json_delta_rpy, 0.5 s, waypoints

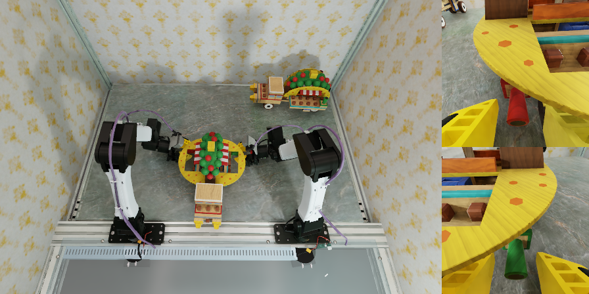R 318 -75 37, 5 94 -33, 100 -6 -1, 42. L 329 128 40, -5 -94 -32, -100 5 1, 41. Camera -165 3 954, 49 -1 -87, 0 -100 1

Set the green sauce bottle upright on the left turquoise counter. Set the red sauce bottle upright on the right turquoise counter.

{"right": {"rotation": {"roll": 0.0, "pitch": -0.1, "yaw": 0.0}, "grip": 0.33}, "left": {"grip": 0.32}}
